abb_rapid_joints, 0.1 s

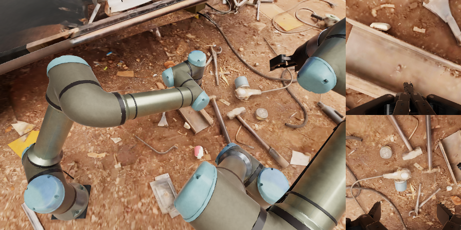R joints 45 -127 112 -95 -71 -40, 369 -460 426, 46 0 -89, 2 100 1, 88. L joints 30 -50 75 -116 -91 -21, 481 -162 72, 0 0 -100, 62 79 0, 0. Camera -126 -39 936, 52 -2 -86, -3 -100 0
T_ROB_R: MoveAbsJ [44.5,-127.3,111.6,-95.2,-71.3,-39.6], vmax, fine, tool0;
T_ROB_R: g_MoveTo 87.6;
T_ROB_L: MoveAbsJ [30.1,-50.1,75.0,-115.8,-90.5,-21.0], vmax, fine, tool0;
T_ROB_L: g_MoveTo 0.0;

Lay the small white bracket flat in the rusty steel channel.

T_ROB_L: MoveAbsJ [28.4,-52.8,80.0,-118.9,-90.5,-18.5], vmax, fine, tool0;
